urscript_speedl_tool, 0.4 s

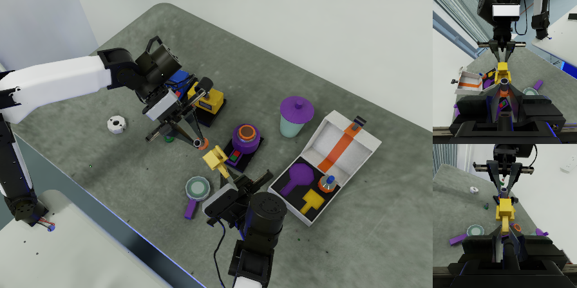R 25 632 286, -31 36 88, 75 -48 46, 12. L -39 604 355, 65 51 -56, -76 48 -45, 17. Camera 821, 0 87 50, 100 0 0

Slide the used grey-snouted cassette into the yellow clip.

speedl(in_tool([0.000, 0.000, 0.000, 0.00, 0.00, 0.00]), a=5) # right
rq_move(255) # right
speedl(in_tool([-0.001, 0.000, 0.000, 0.00, -0.01, 0.00]), a=5) # left
rq_move(249) # left
